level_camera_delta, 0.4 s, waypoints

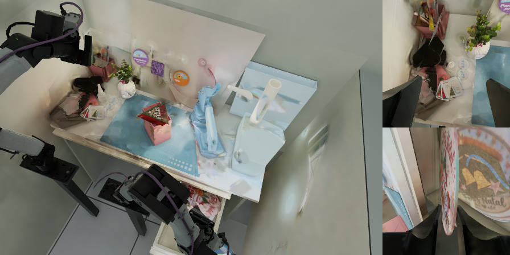R 111 977 242, 42 65 64, -27 76 -59, 18. L -347 650 709, 20 58 79, 97 0 -25, 87. Camera 958, 8 84 54, 100 -9 0

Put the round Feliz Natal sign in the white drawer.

R505505499512505498489 L500500500501500500501
